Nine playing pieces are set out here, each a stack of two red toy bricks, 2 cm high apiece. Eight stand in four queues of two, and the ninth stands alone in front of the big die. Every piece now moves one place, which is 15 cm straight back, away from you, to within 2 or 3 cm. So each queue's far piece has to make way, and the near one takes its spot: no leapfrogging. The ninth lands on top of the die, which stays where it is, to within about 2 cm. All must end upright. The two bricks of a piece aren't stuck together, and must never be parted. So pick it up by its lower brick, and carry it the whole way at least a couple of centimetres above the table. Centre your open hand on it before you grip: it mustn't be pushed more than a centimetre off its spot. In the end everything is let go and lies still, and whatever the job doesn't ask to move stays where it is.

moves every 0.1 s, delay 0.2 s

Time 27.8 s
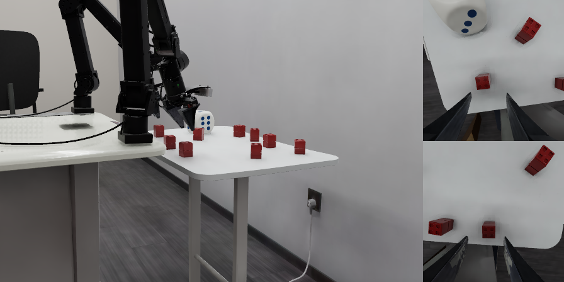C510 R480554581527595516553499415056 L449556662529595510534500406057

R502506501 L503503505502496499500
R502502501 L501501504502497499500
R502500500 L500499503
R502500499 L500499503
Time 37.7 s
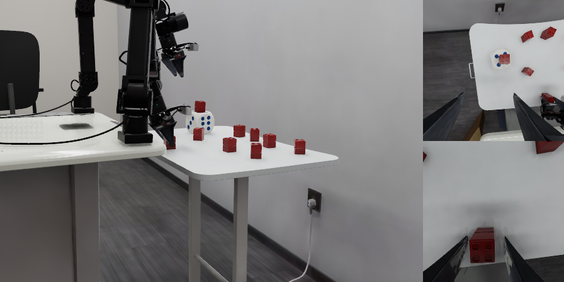C510 R468570610532594510535498406056 L469520689530595512536500407082

R499502501
hold
hold
hold
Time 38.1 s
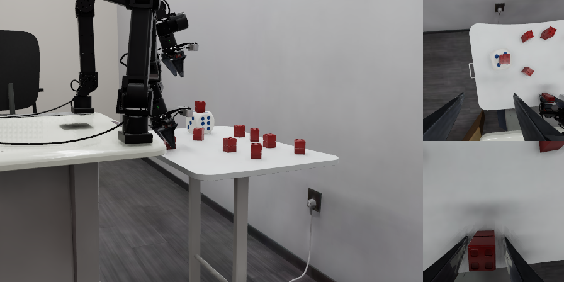C510 R468571610532594511536498407056 L469520689530595512536500407082

hold
hold
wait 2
R499501501500499500468
R500501500500499500468
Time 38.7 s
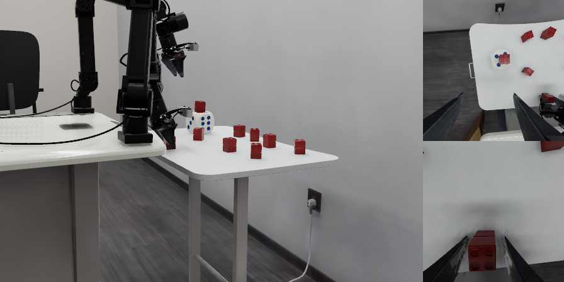C510 R468571610531594511536499407056 L469520689530595512536500407082

R500500500500500500480
R500500500500500500493
R500500500500500500493
R500500500500500500493
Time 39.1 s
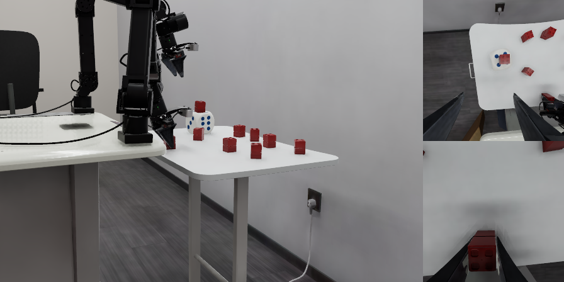C510 R468571611531594511537499407031 L469520689530595512536500407082

R500495500
R500489500
R503478501
R507469505
R526475513
R542485519
R555494524
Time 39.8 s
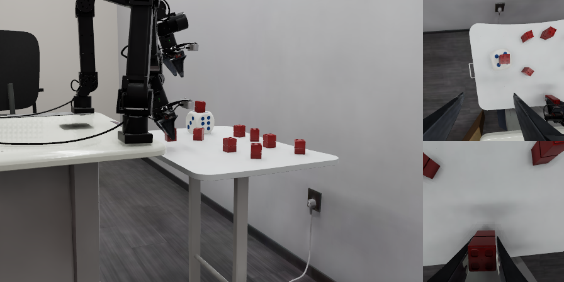C510 R470564612531594512537499407031 L469520689530595512536500407082

R555498526
R554500526
R552501525
R536512518
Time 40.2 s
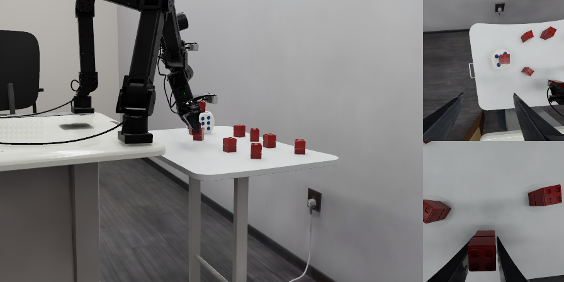C510 R493562623531594511535500406031 L469520689530595512536500407082

R522521511
R507522506
R503516506
R502508505
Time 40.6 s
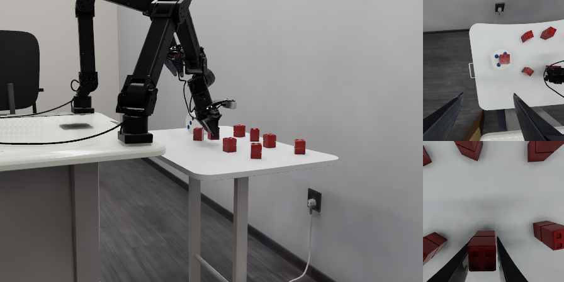C510 R503569627530595509536498407031 L469520689530595512536500407082

R501506503
R501502502
R501500502
hold
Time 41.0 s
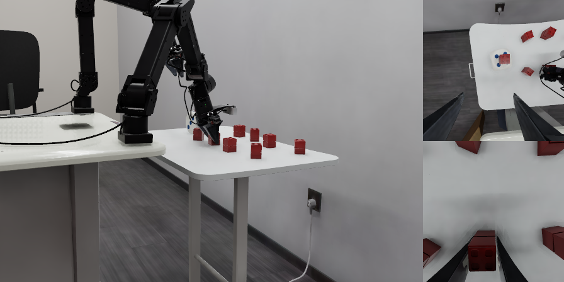C510 R504571628531595511537499407031 L469520689530595512536500407082

hold
hold
R500500501500500500516
R500500501500500500516
R500500501500500500511
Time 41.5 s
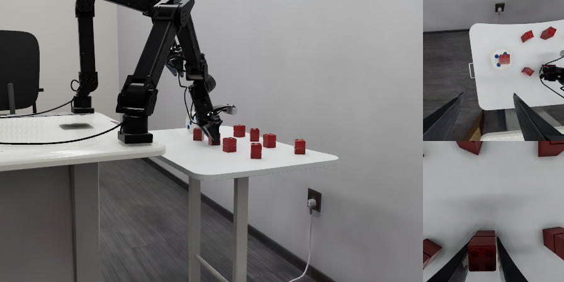C510 R504571628531595511537499407035 L469520689530595512536500407082

hold
hold
hold
hold
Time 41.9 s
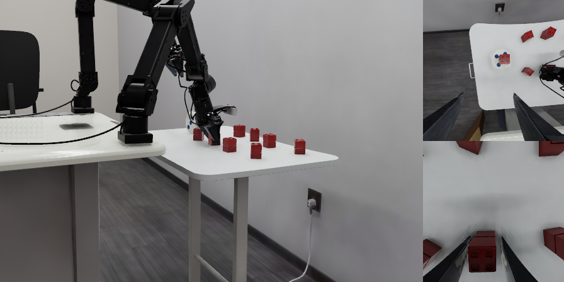C510 R504571628531595511537499407046 L469520689530595512536500407082

R497491498500500500537
R493482497500500500537
R488465496500500500523
R484454495500500500505
R481452492
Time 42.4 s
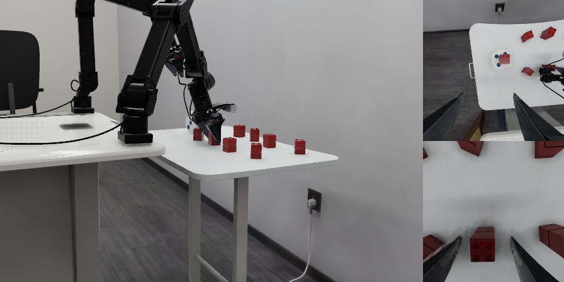C510 R502566628530595511537499407082 L469520689530595512536500407082

R479454490
R482466490
R487476492
R495488495
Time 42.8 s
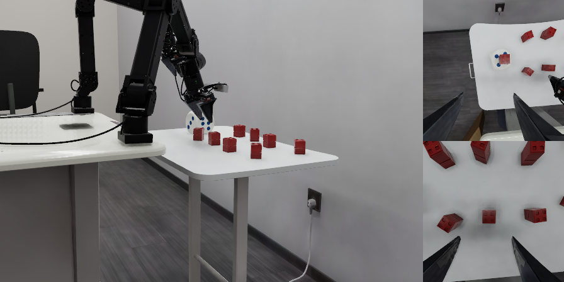C510 R494550625529595511538499408082 L469520689530595512536500407082

R499493497
R502496499
R502496500
R502496500
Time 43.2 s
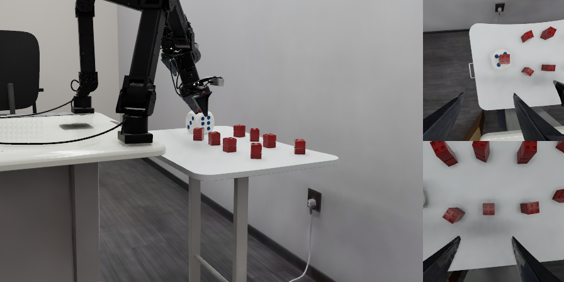C510 R492548624529595510538498407082 L469520689530595512536500407082

R502496500
R501496500
R500498500
hold
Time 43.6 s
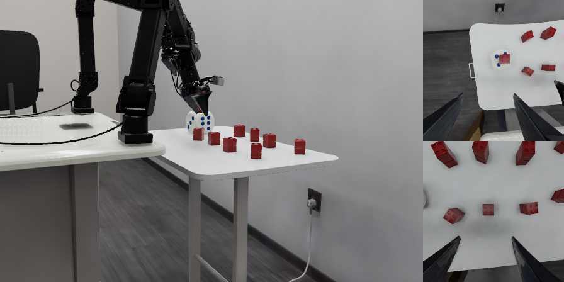C510 R493547624530595510537498407082 L469520689530595512536500407082

hold
hold
hold
hold
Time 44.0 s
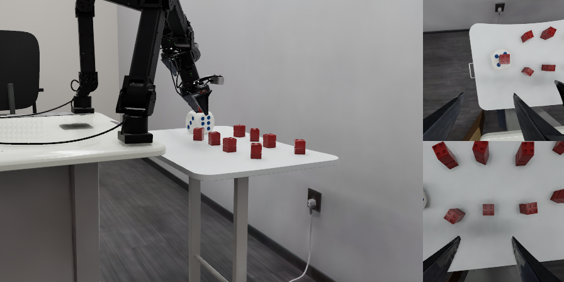C510 R492547624531595510537498407082 L469520689530595512536500407082

hold
hold
hold
hold
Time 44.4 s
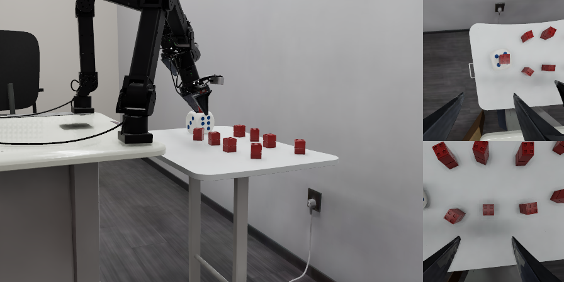C510 R492547624531595510537498407082 L469520689530595512536500407082

hold
hold
hold
hold
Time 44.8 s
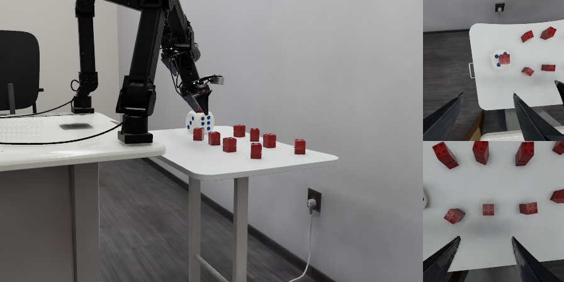C510 R492547624531595510537498407082 L469520689530595512536500407082

done
